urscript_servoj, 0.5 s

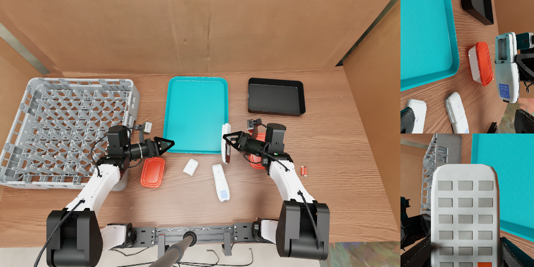R joints -5 85 41 -4 -59 34, 341 -145 156, 46 81 -38, 3 -44 -90, 46. L joints -3 84 43 -5 58 -28, 324 88 164, 31 -87 -38, -19 -45 87, 77. Camera 54 -33 945, 37 0 -93, -4 -100 -1
servoj([-0.0825, 1.4818, 0.7181, -0.0725, -1.0291, 0.5975]) # right
rq_move(130) # right
servoj([-0.0459, 1.4729, 0.7480, -0.0892, 1.0191, -0.4917]) # left
rq_move(46) # left

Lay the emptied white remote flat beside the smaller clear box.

servoj([0.1359, 1.7184, 0.6563, 0.7479, -1.0572, 1.2926]) # right
rq_move(250) # right
servoj([0.0649, 1.5623, 0.5761, 0.4445, 1.2837, -0.9521]) # left
rq_move(44) # left
